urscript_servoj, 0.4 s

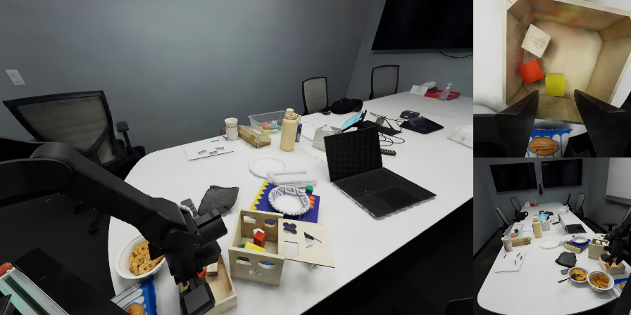R joints -34 114 52 -26 -1 0, 252 -166 60, 4 -1 -100, -56 -83 -2, 46. Camera 107 -373 567, 77 37 -52, 42 -91 -3
servoj([-0.5929, 1.9825, 0.9059, -0.4606, -0.0141, 0.0034])
rq_move(119)

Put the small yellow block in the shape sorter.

servoj([-0.6019, 2.0650, 0.8908, -0.3700, -0.0258, -0.0020])
rq_move(124)
